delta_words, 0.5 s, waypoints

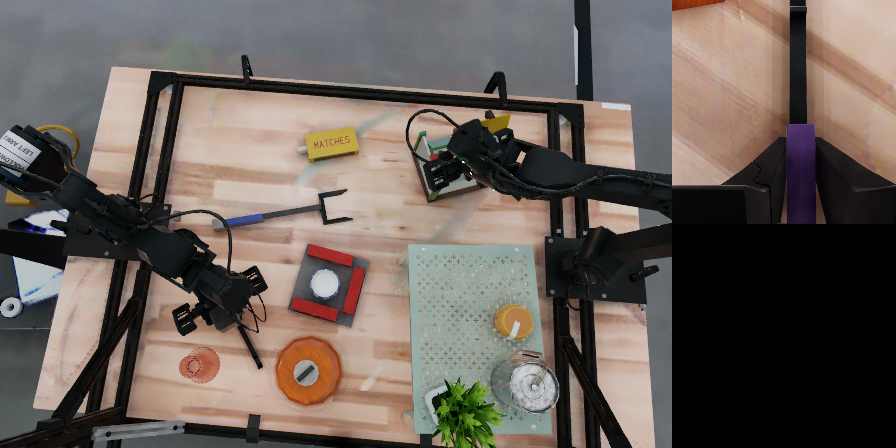R 235 885 378, -27 77 58, -90 0 -43, 34. L -199 980 58, 22 88 -42, -87 -1 -50, 13. Camera 1005, 1 97 25, 100 -1 0

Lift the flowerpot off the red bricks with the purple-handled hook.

R right 0 close 1 L left 1 down 10 away 1 tipaway 0 close 13
